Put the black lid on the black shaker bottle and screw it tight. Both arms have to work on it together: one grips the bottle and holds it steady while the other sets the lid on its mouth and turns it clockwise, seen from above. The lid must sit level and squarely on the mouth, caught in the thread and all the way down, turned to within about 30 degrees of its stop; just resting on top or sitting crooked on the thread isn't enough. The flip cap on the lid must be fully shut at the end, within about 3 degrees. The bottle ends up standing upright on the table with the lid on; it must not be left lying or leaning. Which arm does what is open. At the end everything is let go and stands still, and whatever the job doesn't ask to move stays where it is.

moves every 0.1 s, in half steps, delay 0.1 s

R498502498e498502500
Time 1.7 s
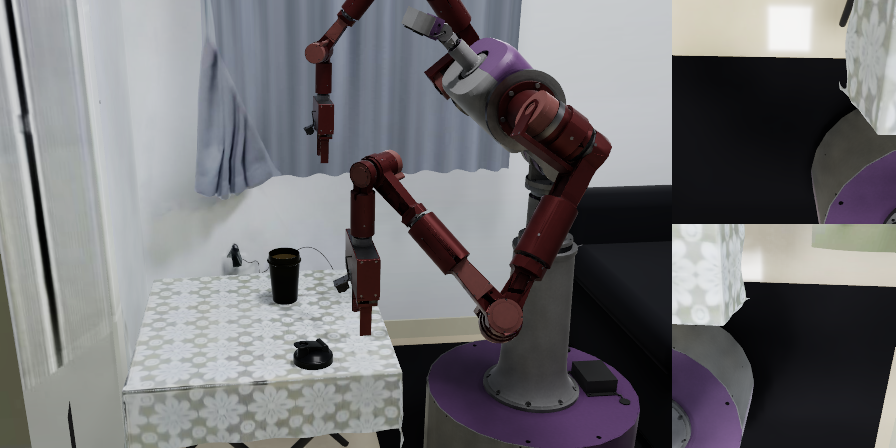C520 R491649798498600496488504599092e546503774 L512678597501600502488498599092e574659563

R501508494496498498500e490504503
R497516486494494495500e477510506 L500500504
R494524475491492493500e467516507
R492530465487488493500e457522508
R488536457485486490500e449530511
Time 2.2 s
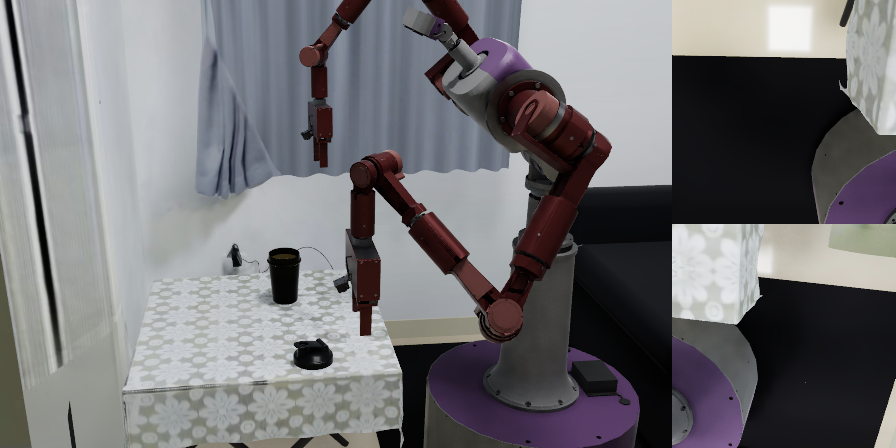C520 R489652792502600491480510598092e541506775 L512678597501600502488498599092e575659563

R487542450481482490500e440536512
R486546444477480492500e436544514
R484550436475478491500e432552515
R483552432471476493500e428560517
R483556428466476495500e426568519
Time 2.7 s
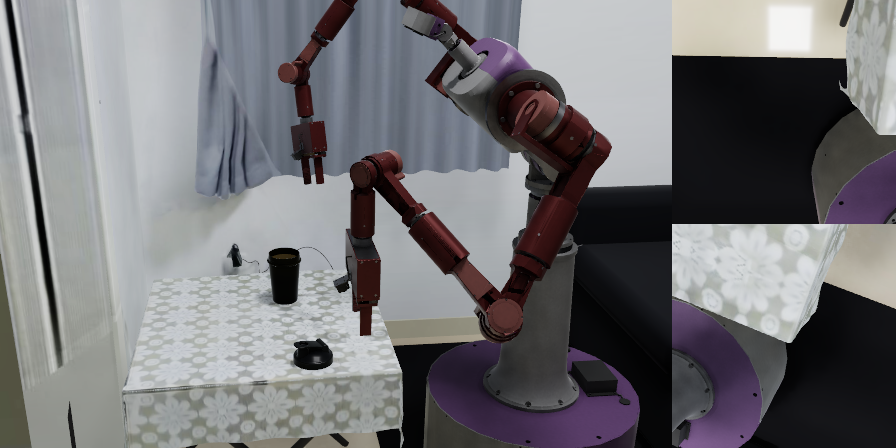C520 R485663776513595472461531587092e525517778 L512678597500600502488498599092e575659563

R481558426464476494500e426576519
R479558426464476498500e428586521
R479558428462478502500e432590521
R479558432457478506500e435598524
R478558435457480510500e441606524
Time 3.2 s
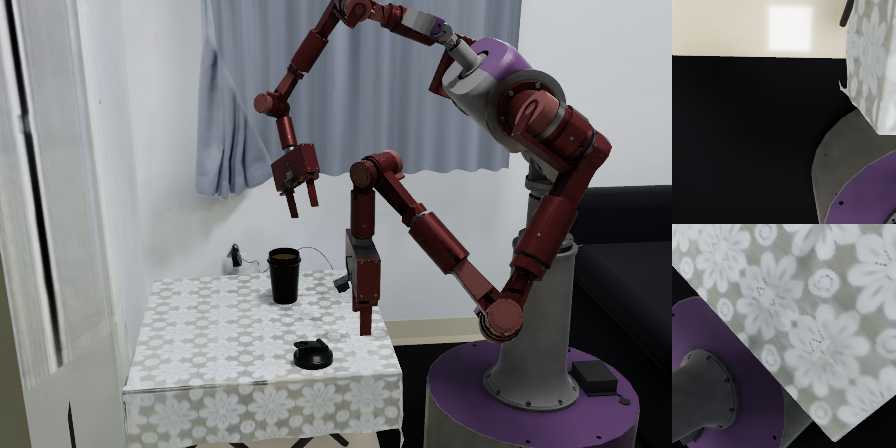C520 R479677754523580445441557558092e507538783 L512678597500600502488498599092e575659563

R478558441457482512500e447610525
R477556447456484516500e455614526
R476554455458488520500e463616526
R479552466458490522500e471616527
R481552474459492526500e479618528
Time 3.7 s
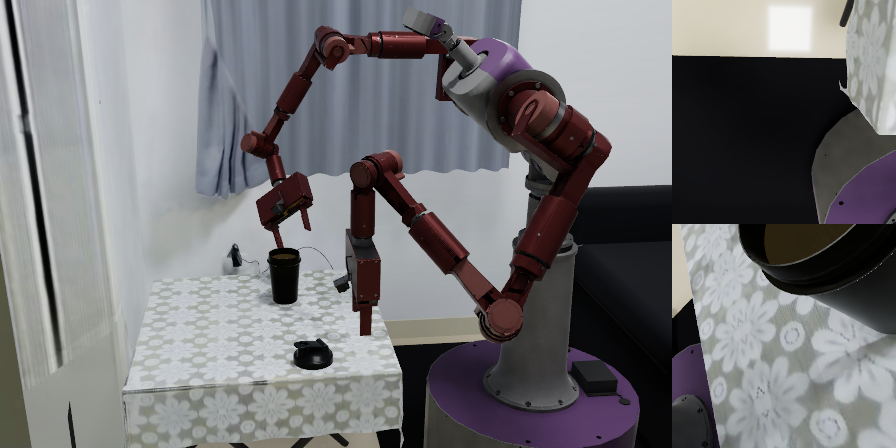C520 R472689738524555420423561519092e495566789 L512678597500600502488498599092e575659563

R484552482463496526500e487614529
R487548491465498529500e495610530
R490546497467500531500e501608528
R492542503469502529500e507602527
R495540510473504529500e513596525
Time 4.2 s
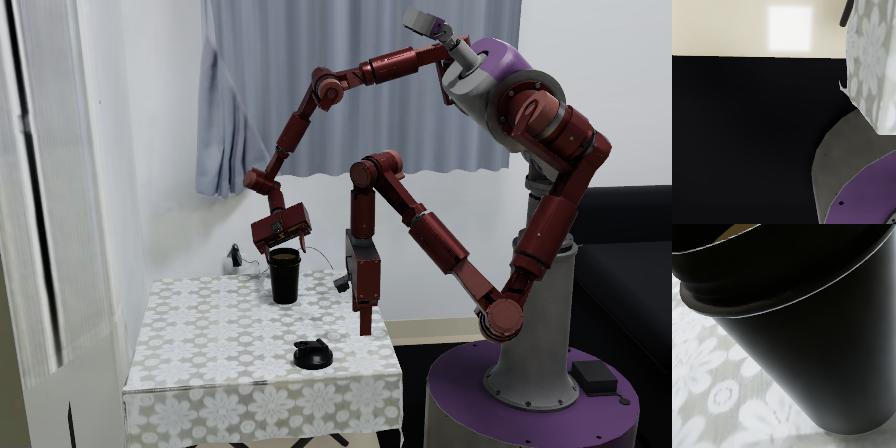C520 R467700732515530406407538497092e493594796 L512678597500600502488498599092e575659563

R501538514475506528500e516586524
R502534516479506526500e520578524
R504532519483506524500e520568522
R504526521486506523500e520560518
R508522519488506519500e518550516
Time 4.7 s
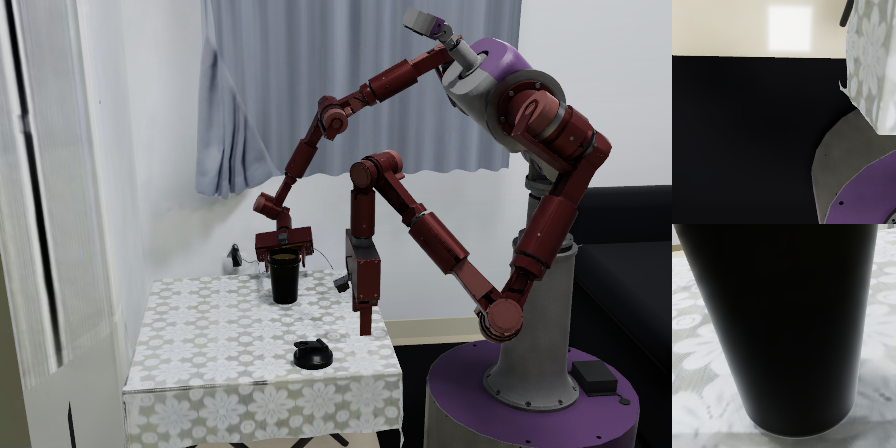C520 R466707735506512401401510495092e497614801 L512678597500600502488498599092e575659563

R506518517491504513500e515540514
R505514515495504508500e513528511
R505512511498502504500e507516507
R503508508e504508504
R501506506
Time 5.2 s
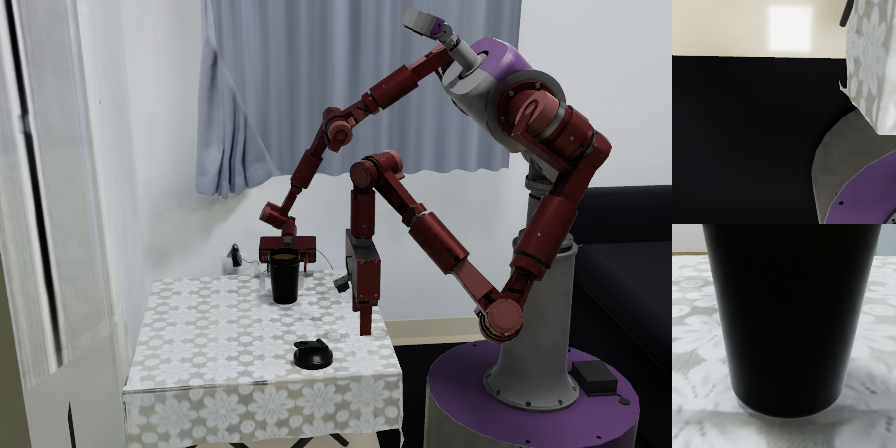C520 R467710737502505400400499497092e500622803 L512678597500600502488498599092e575659563

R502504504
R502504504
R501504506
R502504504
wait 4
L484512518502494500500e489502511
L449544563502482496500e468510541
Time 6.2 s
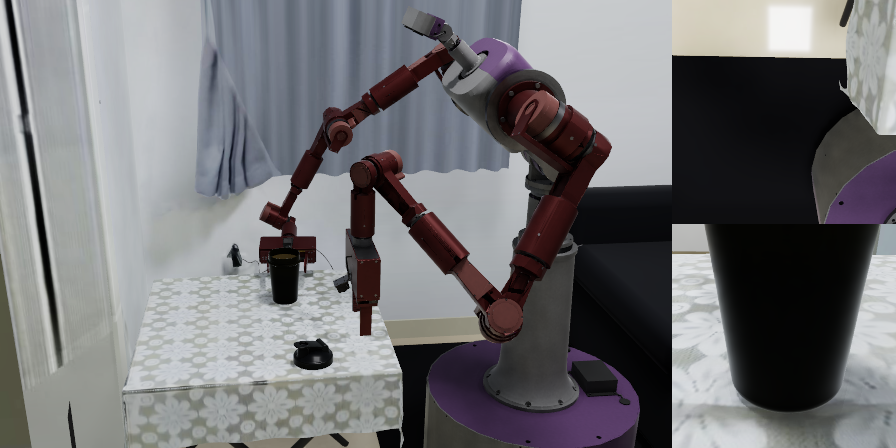C520 R467710737502506400400499498092e500623804 L512679598501600502487498599092e573659565

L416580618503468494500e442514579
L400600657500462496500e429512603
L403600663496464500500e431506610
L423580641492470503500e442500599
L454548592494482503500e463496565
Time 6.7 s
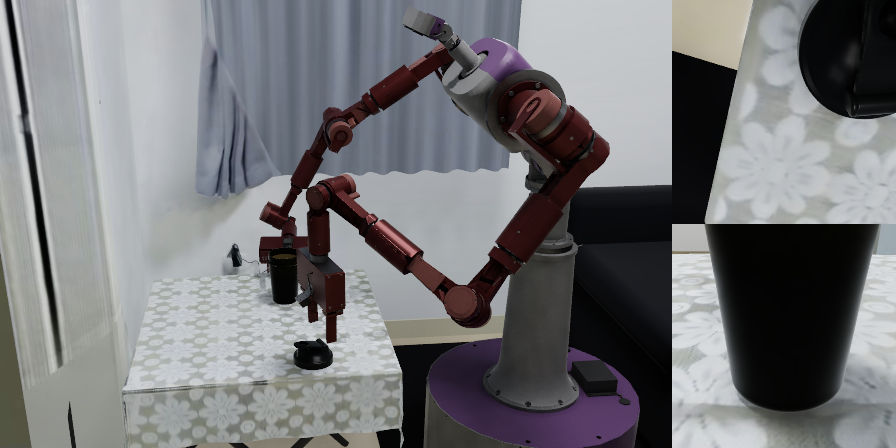C520 R467710737502506400400499498092e500623804 L490701631502600502458499591092e560662584

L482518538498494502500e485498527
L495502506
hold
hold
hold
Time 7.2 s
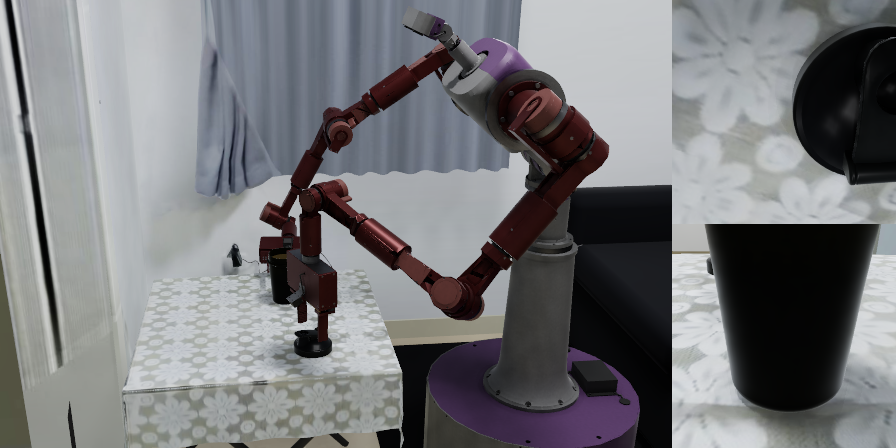C520 R467710737502506400400499498092e500623804 L487705639501600500453500588092e556661592

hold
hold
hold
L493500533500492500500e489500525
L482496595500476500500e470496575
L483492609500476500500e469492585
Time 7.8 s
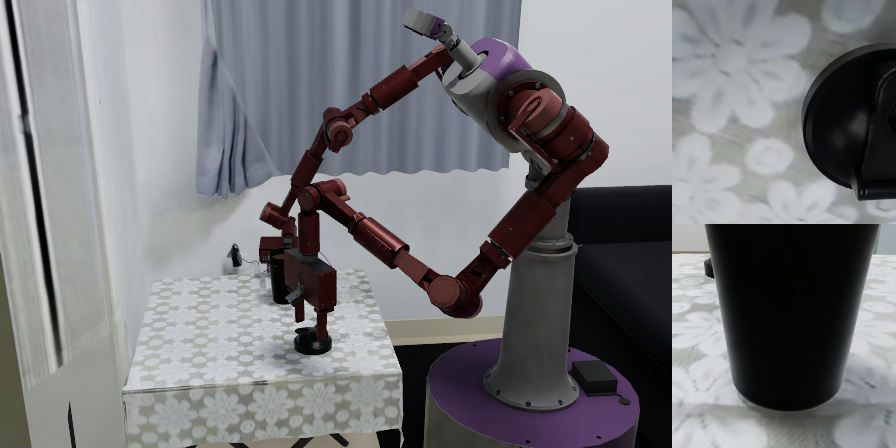C520 R467710737502506400400499498092e500623804 L485705644501600499447501585092e555661594

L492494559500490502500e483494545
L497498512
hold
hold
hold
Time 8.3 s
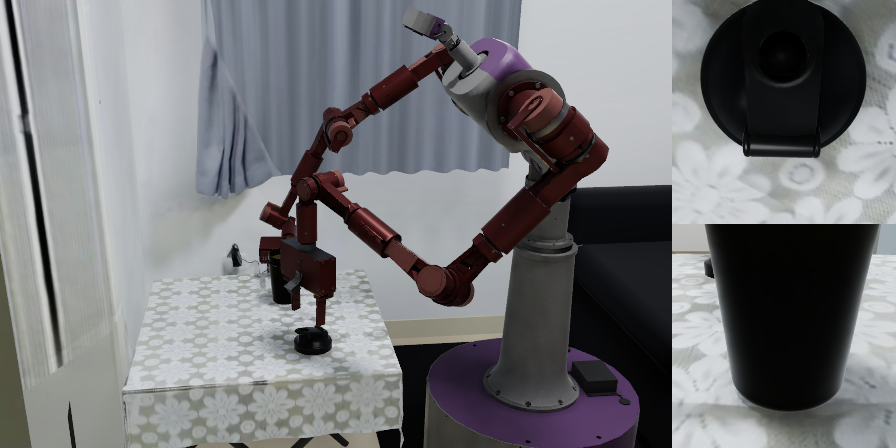C520 R467710737502506400400499498092e500623804 L484704655500600500441500581092e551660604

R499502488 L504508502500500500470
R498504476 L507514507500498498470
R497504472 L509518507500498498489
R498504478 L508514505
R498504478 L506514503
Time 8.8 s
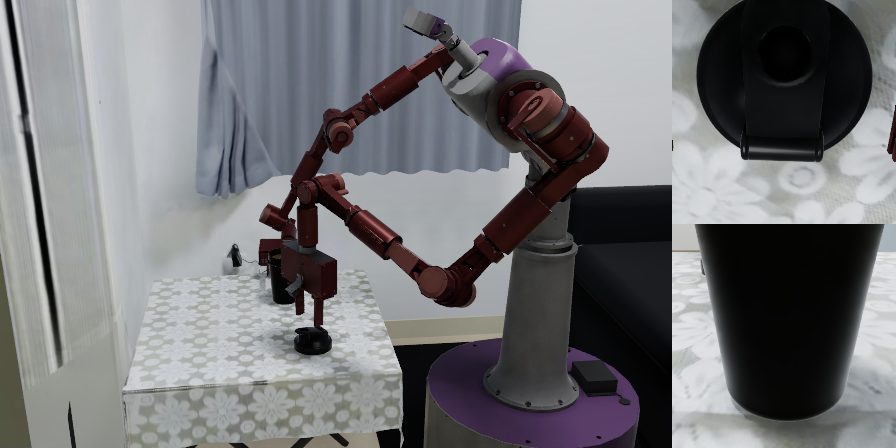C520 R467711734502506400400499498092e500623802 L485707655501600500440501580065e552661604

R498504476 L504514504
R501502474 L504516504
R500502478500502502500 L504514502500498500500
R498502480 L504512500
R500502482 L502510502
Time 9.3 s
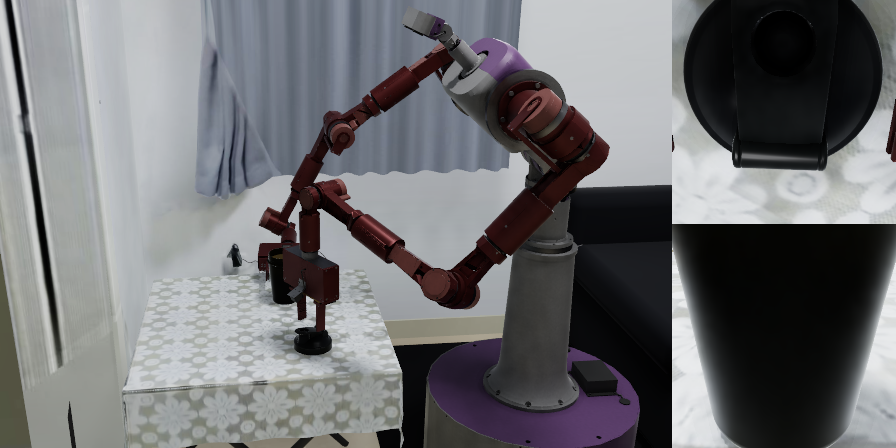C520 R466712729502506400400499498092e501624800 L485710656501600500440501580065e554662604

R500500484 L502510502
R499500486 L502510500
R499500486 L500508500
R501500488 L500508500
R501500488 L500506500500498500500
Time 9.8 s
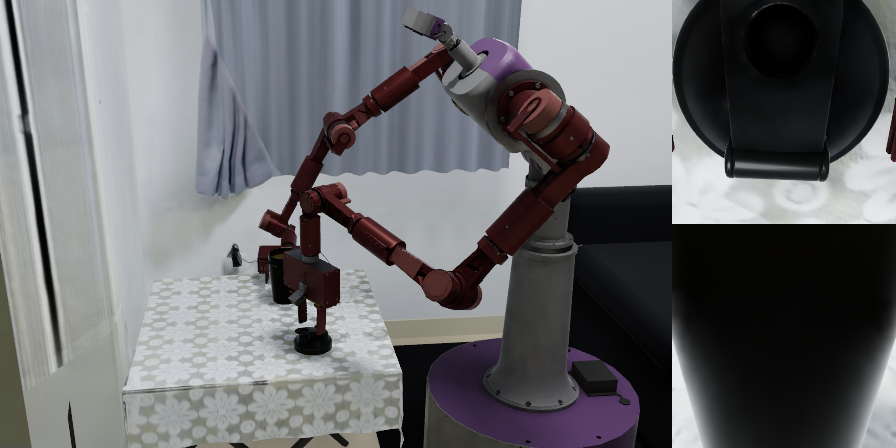C520 R466712725501506400400499499092e501624797 L486712657501600500440501580065e555663605

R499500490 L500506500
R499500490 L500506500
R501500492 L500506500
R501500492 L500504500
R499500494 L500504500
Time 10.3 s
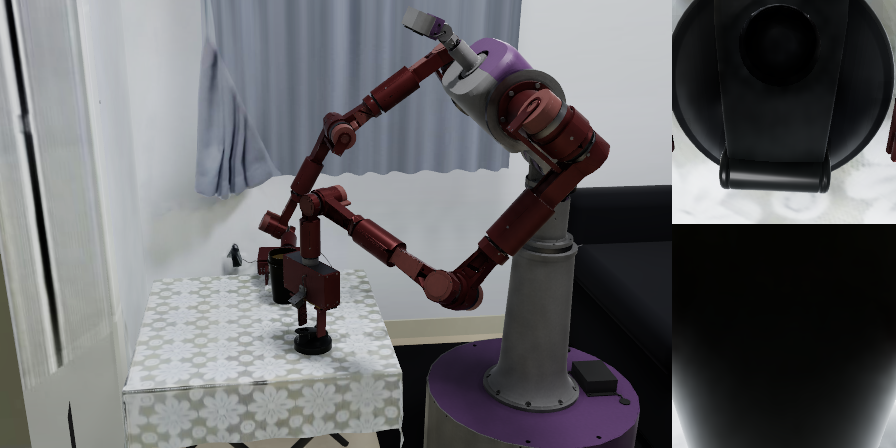C520 R466712722501506400400499499092e501624796 L486714657501600500439501579065e555663605

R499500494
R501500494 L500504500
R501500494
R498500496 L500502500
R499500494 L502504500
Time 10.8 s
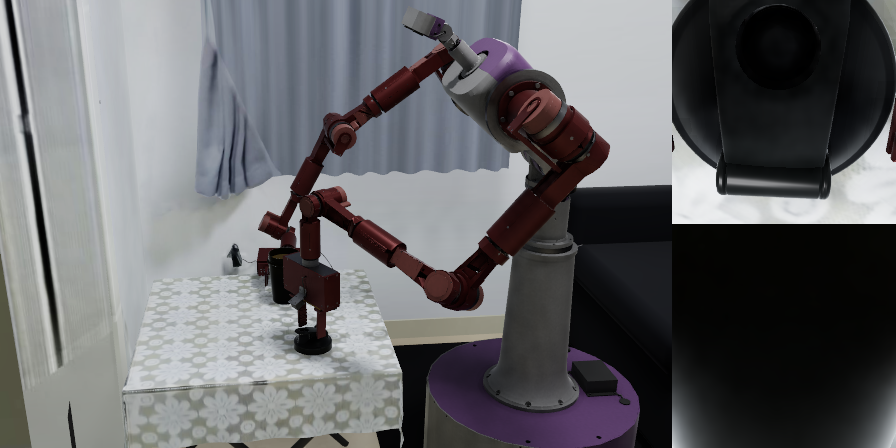C520 R466712721501506400400499499092e501625795 L486715657501600500439501579065e555663605

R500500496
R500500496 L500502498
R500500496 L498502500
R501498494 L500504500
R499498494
